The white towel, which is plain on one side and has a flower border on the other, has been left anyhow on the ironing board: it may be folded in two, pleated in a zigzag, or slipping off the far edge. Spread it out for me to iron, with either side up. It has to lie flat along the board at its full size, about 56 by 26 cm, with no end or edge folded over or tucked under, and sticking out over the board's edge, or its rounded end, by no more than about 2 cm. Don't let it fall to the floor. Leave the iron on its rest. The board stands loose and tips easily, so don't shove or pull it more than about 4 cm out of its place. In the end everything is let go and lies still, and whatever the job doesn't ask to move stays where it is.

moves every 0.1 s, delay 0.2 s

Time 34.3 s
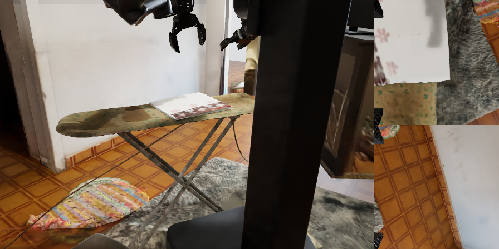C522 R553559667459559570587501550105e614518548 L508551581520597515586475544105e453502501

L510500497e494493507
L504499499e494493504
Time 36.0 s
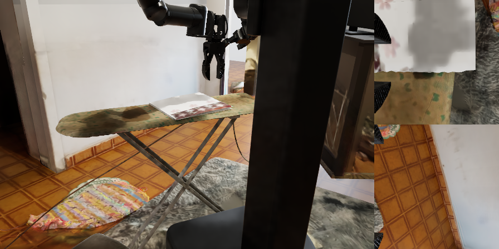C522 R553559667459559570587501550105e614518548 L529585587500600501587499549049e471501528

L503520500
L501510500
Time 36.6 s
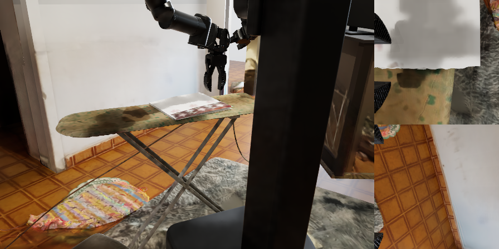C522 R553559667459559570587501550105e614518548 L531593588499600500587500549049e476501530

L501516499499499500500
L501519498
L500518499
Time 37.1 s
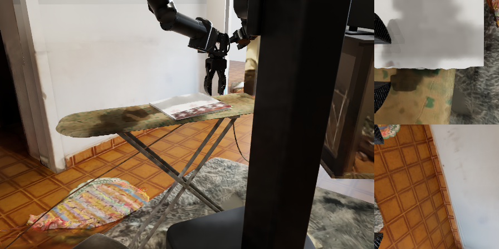C522 R553559667459559570587501550105e614518548 L531600588500600500587500550049e479502530

L500506499500500499460
L500503499500500499460
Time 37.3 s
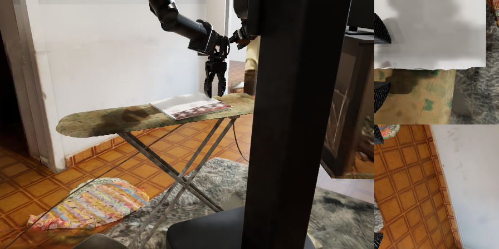C522 R553559667459559570587501550105e614518548 L531602588499600500587501550049e480503531

L499501499500500500462
L500501500500500500480
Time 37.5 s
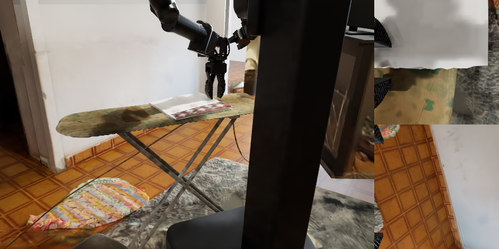C522 R553559667459559570587501550105e614518548 L531602588500600500587500550020e480503530

L500500500500500500492
L500500500500500500492
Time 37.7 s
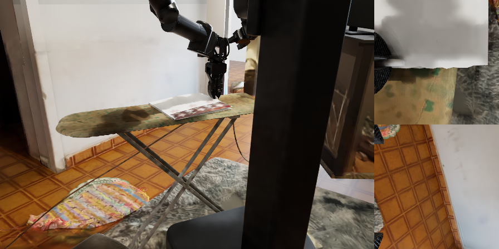C522 R553559667459559570587501550105e614518548 L531602588500600500587500550009e480503530

L500500500500500500492
hold
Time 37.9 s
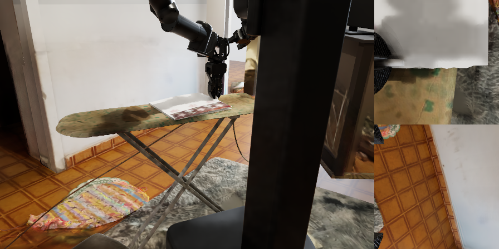C522 R553559667459559570587501550105e614518548 L531603588500600500587500550009e480503530

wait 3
L506493500500501501492
L511487499
L524484499500504499492
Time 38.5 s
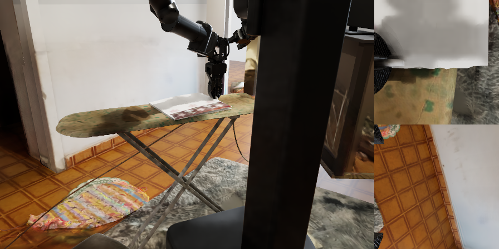C522 R553559667459559570587501550105e614518548 L531602587499600499587501550009e480503530

L531485497500506499492
L534488494501507499492
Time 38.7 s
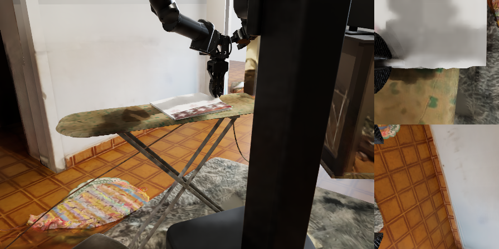C522 R553559667459559570587501550105e614518548 L535599587499600499588501548009e481503531

L532493492501507500492
L525497492500505500492
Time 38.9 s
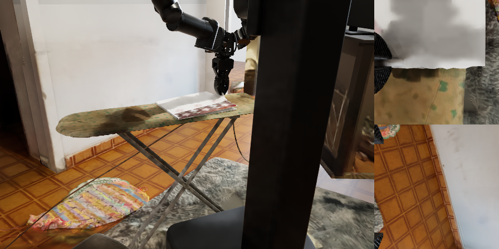C522 R553559667459559570587501550105e614518548 L542596586499600500590501543009e484503532

L520499493500504499492
L509500496e503496505
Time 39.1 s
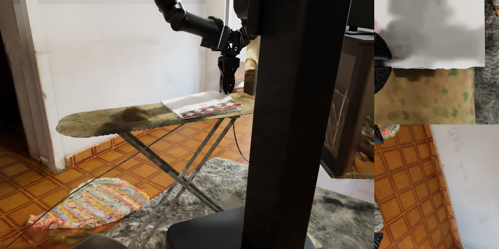C522 R553559667459559570587501550105e614518548 L547595584499600500592500540009e486503533

L503501498e500496505
hold
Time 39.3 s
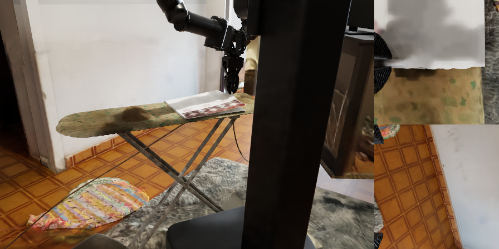C522 R553559667459559570587501550105e614518548 L549596583500600500592500538009e487503533

hold
hold
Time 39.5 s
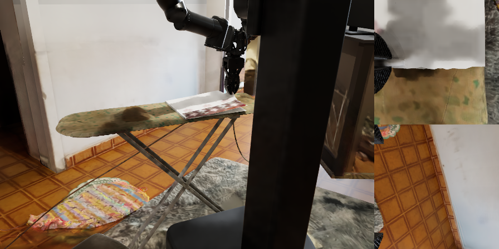C522 R553559667459559570587501550105e614518548 L549596583500600500592500538009e487502534

hold
L498489500
L495478499501500498492
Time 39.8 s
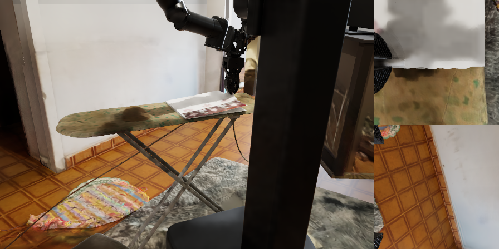C522 R553559667459559570587501550105e614518548 L549596583500600500592500538009e486502534

L487459497502500494492
L480444495503500493492
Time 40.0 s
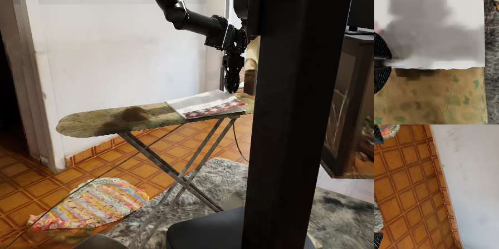C522 R553559667459559570587501550105e614518548 L548591583500600500593499538009e483502533

L475440495504500492492
L475442493504500491492e448477486
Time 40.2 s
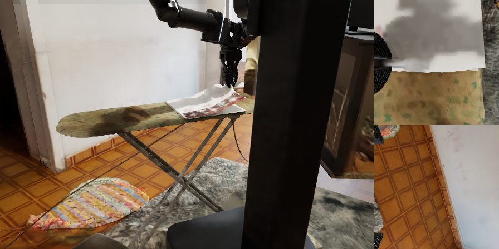C522 R553559667459559570587501550105e614518548 L544581581505600502592495538009e474500530

L469444491504500492492e447472483
L465445490505501493492
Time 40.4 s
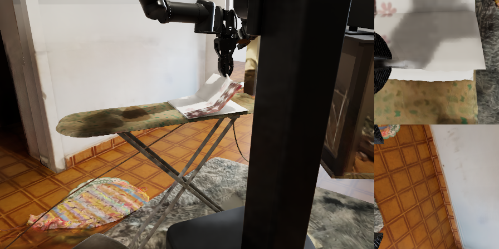C522 R553559667459559570587501550105e614518548 L539569579512599504592488538009e463496527

L461449487504500493492
L457452486504500492492
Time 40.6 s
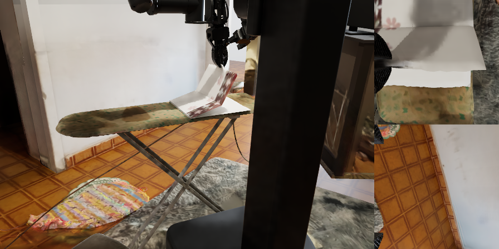C522 R553559667459559570587501550105e614518548 L532558576517598506591482537009e453491522

L451459484504500493492e455460458
L447465483504499495492e460457454
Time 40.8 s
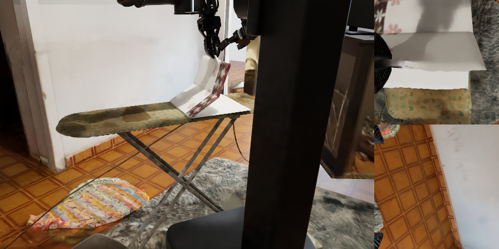C522 R553559667459559570587501550105e614518548 L523549573523597508590476536009e443484514

L443471481503499497492
L443475480502500497492
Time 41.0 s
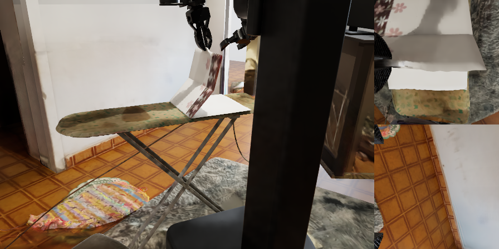C522 R553559667459559570587501550105e614518548 L513542569527596510589471536009e435476504

L441482480502500498492
L440487480502499498492
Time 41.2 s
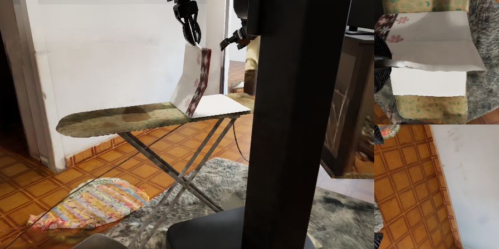C522 R553559667459559570587501550105e614518548 L502537564530595511588468535009e430468494

L439499479500498500492
L438510479
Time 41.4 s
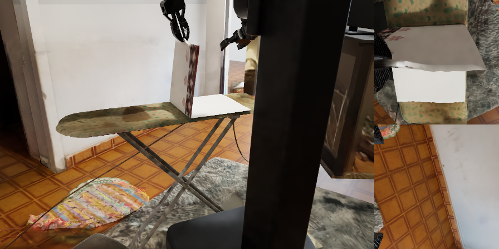C522 R553559667459559570587501550105e614518548 L490534559532594513587466534009e428462484

L442522479499499503492
L443528478499499504492
